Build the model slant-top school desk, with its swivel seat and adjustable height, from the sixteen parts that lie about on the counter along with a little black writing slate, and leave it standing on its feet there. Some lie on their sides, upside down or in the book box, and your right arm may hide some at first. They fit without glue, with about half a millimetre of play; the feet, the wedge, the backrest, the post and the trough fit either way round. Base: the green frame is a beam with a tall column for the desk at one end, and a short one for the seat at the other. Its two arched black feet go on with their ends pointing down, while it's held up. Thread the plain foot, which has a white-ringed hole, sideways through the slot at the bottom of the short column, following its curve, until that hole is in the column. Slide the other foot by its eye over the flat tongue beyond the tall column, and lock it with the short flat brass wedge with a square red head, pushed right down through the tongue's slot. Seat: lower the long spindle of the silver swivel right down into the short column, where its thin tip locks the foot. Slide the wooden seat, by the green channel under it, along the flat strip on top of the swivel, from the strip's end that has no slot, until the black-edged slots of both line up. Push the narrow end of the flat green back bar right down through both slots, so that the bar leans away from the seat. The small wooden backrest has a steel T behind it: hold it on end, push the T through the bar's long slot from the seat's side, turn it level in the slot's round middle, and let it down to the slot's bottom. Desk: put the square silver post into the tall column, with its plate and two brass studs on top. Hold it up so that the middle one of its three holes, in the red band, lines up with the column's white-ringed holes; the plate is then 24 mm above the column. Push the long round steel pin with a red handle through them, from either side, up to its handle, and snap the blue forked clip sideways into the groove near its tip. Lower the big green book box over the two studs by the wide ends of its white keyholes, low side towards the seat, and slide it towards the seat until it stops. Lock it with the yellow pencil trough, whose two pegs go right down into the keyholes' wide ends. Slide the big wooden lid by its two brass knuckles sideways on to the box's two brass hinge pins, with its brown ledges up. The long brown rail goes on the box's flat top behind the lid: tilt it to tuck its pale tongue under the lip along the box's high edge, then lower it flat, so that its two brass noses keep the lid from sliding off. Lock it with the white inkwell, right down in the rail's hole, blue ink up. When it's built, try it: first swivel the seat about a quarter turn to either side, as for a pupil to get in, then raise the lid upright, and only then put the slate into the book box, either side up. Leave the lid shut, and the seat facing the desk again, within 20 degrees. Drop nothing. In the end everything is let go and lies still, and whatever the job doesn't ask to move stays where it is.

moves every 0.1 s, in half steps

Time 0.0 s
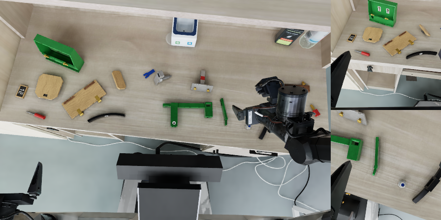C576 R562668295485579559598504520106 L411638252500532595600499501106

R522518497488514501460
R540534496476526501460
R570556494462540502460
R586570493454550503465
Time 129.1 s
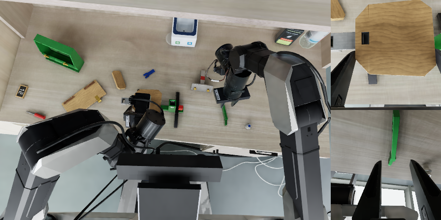C576 R551694298504597475599500515033 L484686296508570571599500488092

hold
hold
L492500500
L486500501
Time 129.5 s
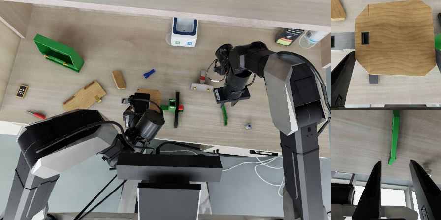C576 R551694298504597475599500515033 L483686296508570571599500488092

L484502501
L486500501
L486500501500498502490
L486500501
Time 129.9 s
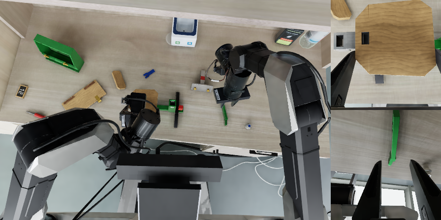C576 R551694298504597475599500515033 L480686296508570571599501489092

L486500501
L484500501
L486500503
L486500503
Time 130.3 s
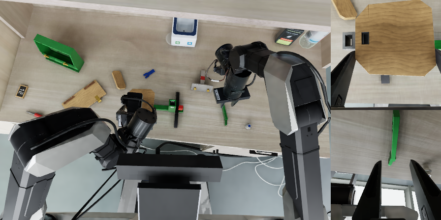C576 R551694298504597475599500515033 L478686297507570571599501489092

L484500501498498500490
L484500501
L486500501
L484500501
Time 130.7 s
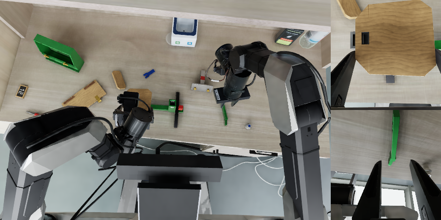C576 R551694298504597475599500515033 L475686297507571570599501490092

L484500501
L486500501
L484500501
L484500501
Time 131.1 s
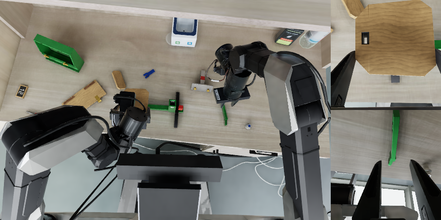C576 R551694298504597475599500515033 L473686297507571570599501489092

L490500501
L496500500
hold
hold
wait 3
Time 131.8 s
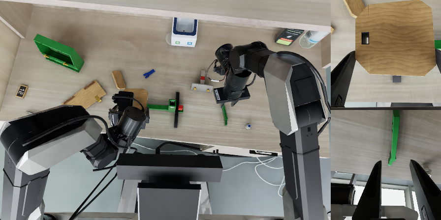C576 R551694298504597475599500515033 L472686297507571570599500489092

L498500500500498502516
L498500500500498500516
L500500500500500500514
L504500500
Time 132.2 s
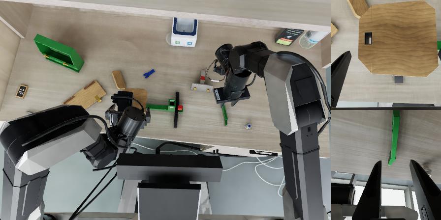C576 R551694298504597475599500515033 L471686297505571571600502491105

L504500500
hold
hold
L502486494
L501472488
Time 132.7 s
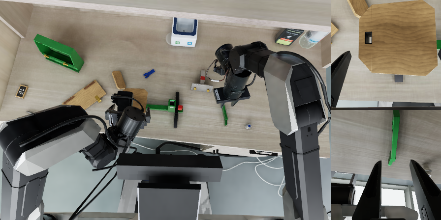C576 R551694298504597475599500515033 L471685297506571570600502490105

L495456488
L487450489498498498500
L451456517494490498500
L420464546492486498500
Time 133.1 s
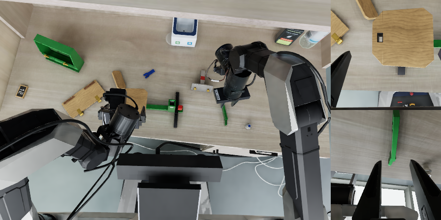C576 R551694298504597475599500515033 L466677297505574568600500493105

L411474555494482498500
L425476548496484498500
L457486526496492500500
L479492515
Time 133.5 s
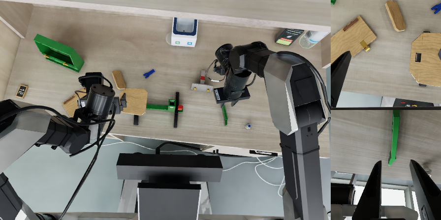C576 R551694298504597475599500515033 L453674304499576565600500501105

L494498506
L496498504
L496498502
hold
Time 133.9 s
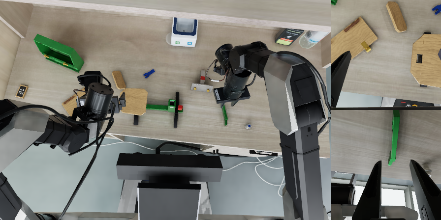C576 R551694298504597475599500515033 L453674305499576565600500501105

hold
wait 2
R500514498
R500526494498500500500
R501538490
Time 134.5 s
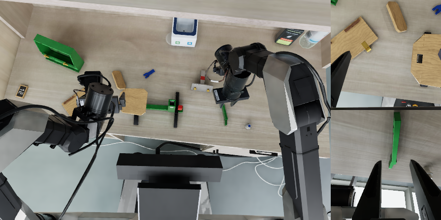C576 R551696298504597476599500515033 L453674305499576565600500501105

R503546486
R503542486
R503534486
R502522492
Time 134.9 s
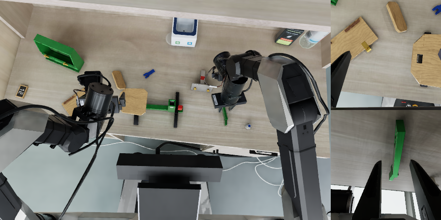C576 R551703296504597475599500515033 L453673305499576565600500501105

R502514494
R502510496
R502508496
R502504498498500500467
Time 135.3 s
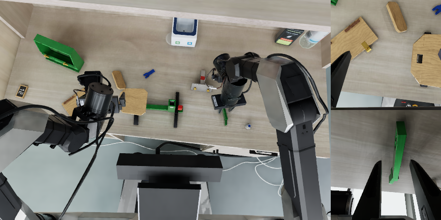C576 R551704296504597475599500515033 L453673305499576565600500501105

R500502498498500500467
R500502500500500500481
R500502500500500500494
R502502498500500500494
R500502500500500500494
R500492500
R500482500
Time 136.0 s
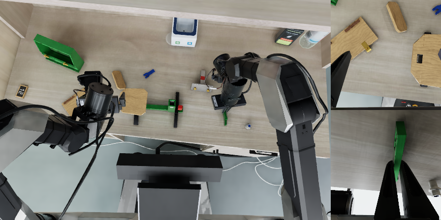C576 R551705296504597474599500515006 L453673305499576565600500501105

R500466500
R500454502
R496464506
R496480508
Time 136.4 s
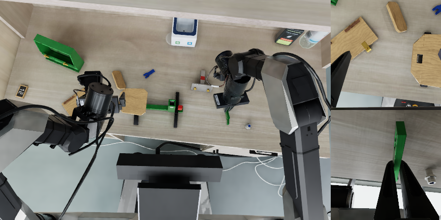C576 R552699296504596474599500515006 L453673305499576565600500501105

R498492502
R498498500
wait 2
R511490477502500500494 L510486503492508508500
R524480457506500500494 L518472507485518519500
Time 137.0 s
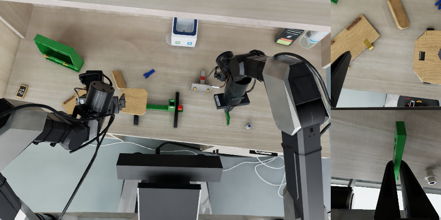C576 R552699295503597475599500514006 L452674304498578562600504499105

R528458426516500497494 L535448516479528527500
R523442415528500498494 L543436518476536533500
R484428423544500498494 L549430519474538535500
R443424439556498497494 L549432519472538536500
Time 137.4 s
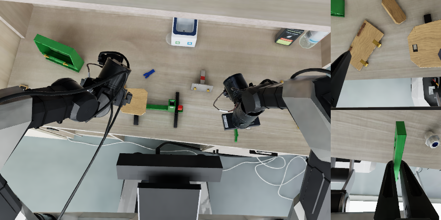C576 R554690279508600495599493511006 L459661306490588546592526470105

R404434467560494499494 L543448516476534529500
R393444488556494499494 L537456516481526523500
R386454498552492499494 L525474509489516515500
R384460498552494497494 L518490507496508506500
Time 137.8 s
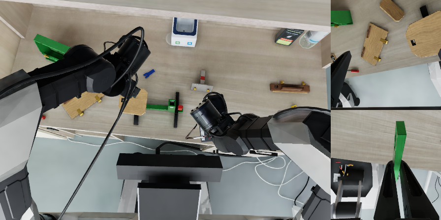C576 R535679278511593535599485507007 L464653309485591539582534453105

R384462496550494495494 L508498500498504504500
R380466495548492495494 L506502498
R380466499550494497494 L506502500
R380470497550494497494 L504502500
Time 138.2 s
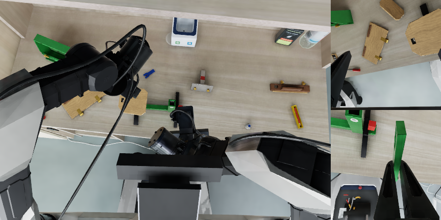C576 R514670279514573566598480502007 L465653309484591538581534452105

R382472497548496495494 L504504498
R382474499548496495494 L502504498
R383484512542496496494 L502504498
R385492522538498498494
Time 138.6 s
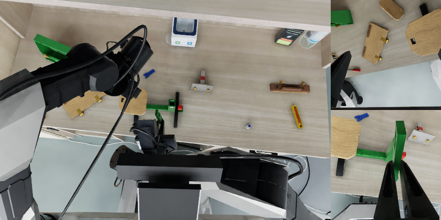C576 R492663282514548587597476497007 L465653309484591538580535452105

R394500536532500498494
R402510539526502501494
R412518547520502503494
R419526551516502503494
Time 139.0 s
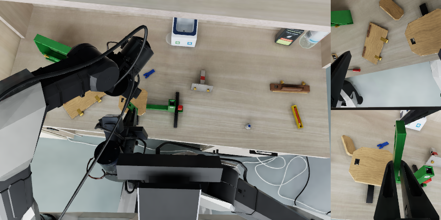C576 R475661290514533593597476494007 L465653309484591538580535451105

R427530558512502501494
R431534564510502501494
R458536546506502500494
R485540527
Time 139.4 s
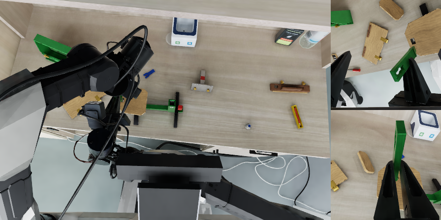C576 R462666301515526595597478491007 L465653309484591538580535451105

R497534512
R500518508
R500506506
R500502506
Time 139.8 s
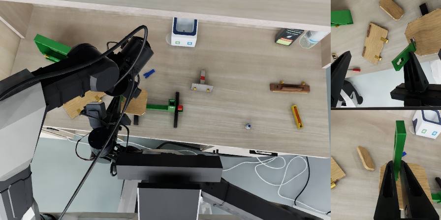C576 R462670302515526595597476492007 L465653309484591538580535451105

R502500504
R502500504
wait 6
R500502500
R500504502500504500494
R500506504
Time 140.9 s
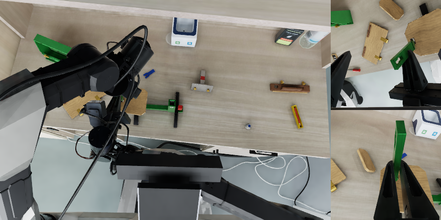C576 R462669303515526595597477491007 L465653309484591538580535451105

R498508502
R500508500
R500504500
hold
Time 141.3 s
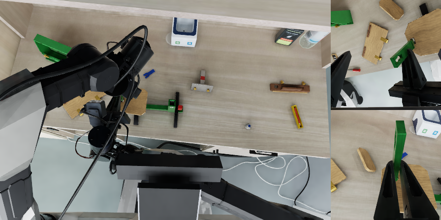C576 R461670303516526595597477490007 L465653309484591538580535451105

hold
hold
R500502496498502496494
R498504494498500494494
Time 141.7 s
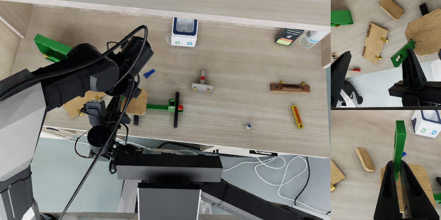C576 R462671303517527595596476490007 L465653309484591538580535451105

R496508496
R498510498500500502494
R498514500
R498514500
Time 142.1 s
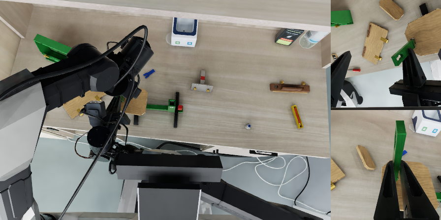C576 R461672303517527595596476489007 L465653309484591538580535451105

R498512500
R498514498
R498514500
R498514500
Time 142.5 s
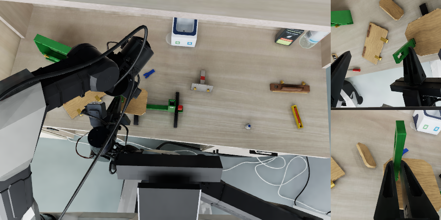C576 R461675303517527595596476489007 L465653309484591538580535451105

R500514500
R500516500
R500514500
R500510500
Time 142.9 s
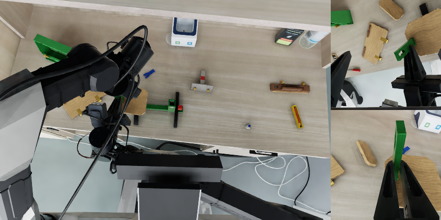C576 R461677303517527595596476490007 L465653309484591538580535451105

R500504500
R500504498
R500504498
R500506498
R500504500
R500504500
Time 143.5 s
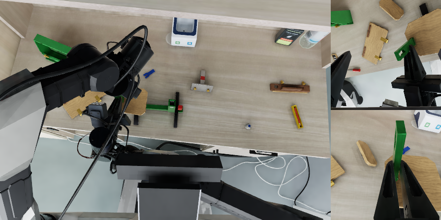C576 R461677303517527595597476489007 L465653309484591538580535451105

R500504500
R500504500
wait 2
R500502500500498500516
R500502500500498500516
R500500500500500500512
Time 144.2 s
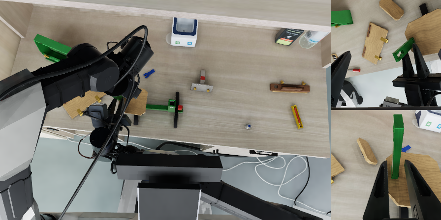C576 R461678303516527595596475490020 L465653309484591538580535451105

R498492500
R498492500
R500494500
R500494498
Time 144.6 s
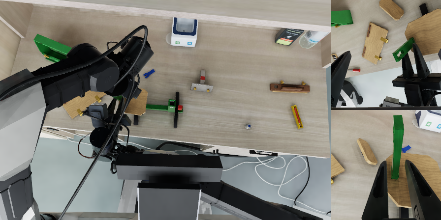C576 R461678303516527595596475490021 L465653309484591538580535451105

R497492484 L476508503492506494500
R494488472 L452514507485510487500
R493480454498498502500 L411520517483512477500
R491474438498494504500 L395522522482516469500
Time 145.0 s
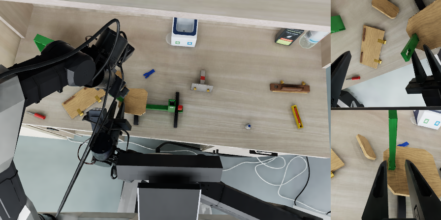C576 R461677298516528595596475490021 L457657310501596529576518438105

R511454453493474512500 L389532524486518467500
R519458477491476513500 L431522516493508480500
R546436491485466517500 L435528516495508480500
R563420519481452525500 L457554524502528462500
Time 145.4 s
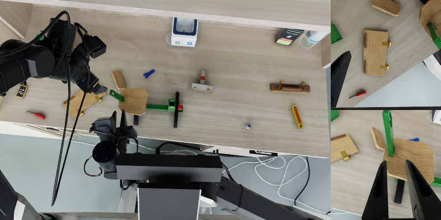C576 R463672291490536593598486516021 L446661315525594523567500426105

R584412537479444527500 L440586539506528456500
R597404557480448531500 L468610532510526459500
R599404559482450533500 L496616528514524461500
R595410553482450531500 L523612519520526465500
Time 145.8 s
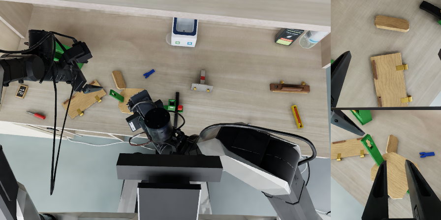C576 R477658298445543572582512556021 L443679323557579525548493413105

R595416553482450529500 L531612516524524469500
R594418563482452529500 L533596508523518475500
R592422573483454527500 L528582502519514479500
R575438580489470521500 L516548497511508487500
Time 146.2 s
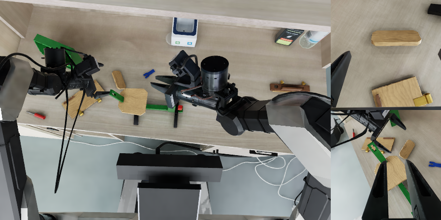C576 R492645307416537539552535578021 L449696325572563528536500407105

R556458577495482512500 L506524498504504496500
R529482546496490506500 L502506500
R513498525
R504506508
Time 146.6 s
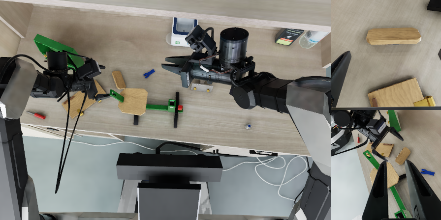C576 R497640315412534533545539581021 L449698324573563527535500406105

R502506504
R502502504
hold
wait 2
L508508506
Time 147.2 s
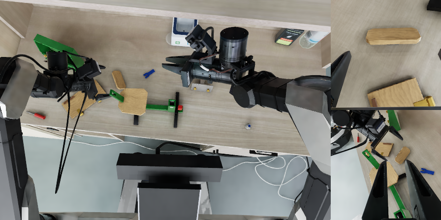C576 R497641316412534533545539580021 L450698324573562527535500406105

L519514511502500498500
L531522512
L537528510
L533524508
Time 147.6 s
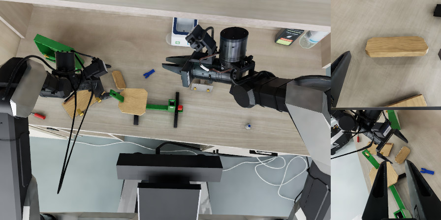C576 R497641316412534533545539580021 L455702327574561528535500406105

L526520507
L514512505
L510508503
L506504504
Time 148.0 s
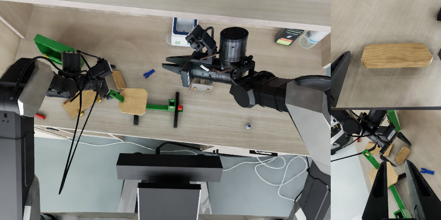C576 R497641316412534533545539580021 L458704328574561528534500406105

L506504504
L504502502500500500460
L502502500500498500460
L500500500500498500460
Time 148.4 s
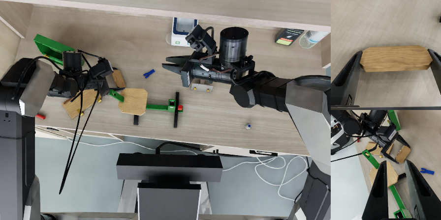C576 R497641316412534533545539580021 L458705328574561528535501406075

L500500498500500500460
L502500498500500500460
L502500498500500500460
L502490500
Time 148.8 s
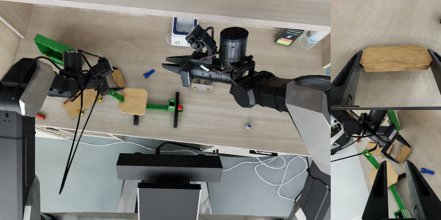C576 R497641316412534533545539580021 L458704329574561529535502406075

L500482500
L500466500
L500454500
L500466502
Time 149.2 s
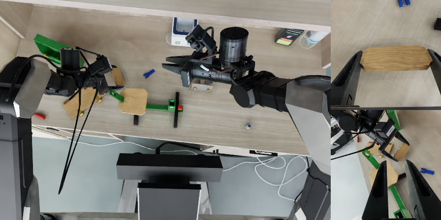C576 R497641316412534533545539580021 L458699329574561529535502406075

L500484500
hold
hold
hold
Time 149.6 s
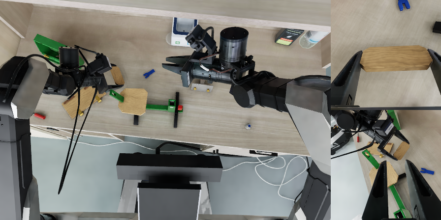C576 R497641316412534533545539580021 L458698329574560529535502406075

hold
L510478507506500506490
L521456517515502511490
L539422526529504514490
L546404532535506516490
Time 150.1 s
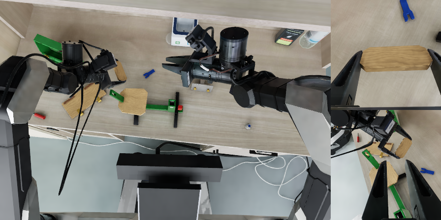C576 R497641316412534533545539580021 L461692331569564534534512407075

L552394529539508518490
L552394529541506520490
L553392519545506524490
L555390513550508527490
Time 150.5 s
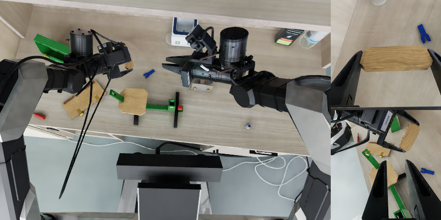C576 R497641316412534533545539580021 L471671336558563551524546415075

L554400495556510529490
L549414479558510529490
L537444450554510531490
L531460436554508531490
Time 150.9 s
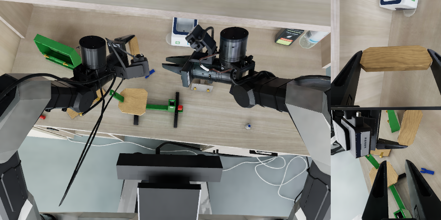C576 R497641316412534533545539580021 L479656332548550572505580441075

R484506507500498500540 L520478433545508526490
R469512512500498500540 L517490437535508520490
R459518514500496500527 L506496462521504513490
R453522511500496500508 L503498482510502505490
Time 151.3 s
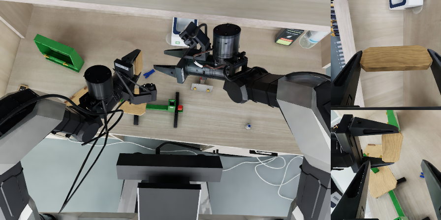C576 R493642319411534532544539581061 L481655322546540579492591459075

R464518506 L502498494
R478512499 L502496498
R488506499
R492500500
